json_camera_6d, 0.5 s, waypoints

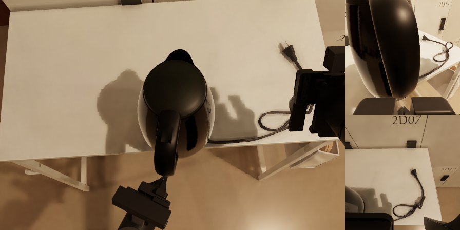R 241 -17 591, -2 -52 85, 100 -5 0, 74. L -17 132 709, 42 -74 52, 90 41 -14, 0. Camera 785, -2 -31 -95
{"right": {"position": [0.241, -0.017, 0.591], "rotation": [-0.044, -0.853, -0.519, 0.999, -0.049, -0.003], "gripper": 0.074}, "left": {"position": [-0.017, 0.132, 0.709], "rotation": [0.110, -0.528, -0.842, 0.901, 0.411, -0.141], "gripper": 0.000}}

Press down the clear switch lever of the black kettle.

{"right": {"position": [0.241, -0.017, 0.592], "rotation": [-0.044, -0.854, -0.519, 0.999, -0.049, -0.003], "gripper": 0.074}, "left": {"position": [-0.014, 0.124, 0.722], "rotation": [0.108, -0.502, -0.858, 0.902, 0.412, -0.127], "gripper": 0.000}}
